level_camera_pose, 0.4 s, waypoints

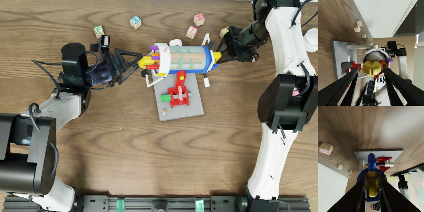R 213 725 400, -54 84 -9, 16 0 -99, 22. L -41 691 365, 87 22 44, 23 -97 4, 55. Camera 856, 3 95 32, 100 -4 0
R553681350446584491516500401022 L490673341587522544523403504055

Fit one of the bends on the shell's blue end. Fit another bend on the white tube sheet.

R553681350446584491516500401000 L488672337588523541528404494055
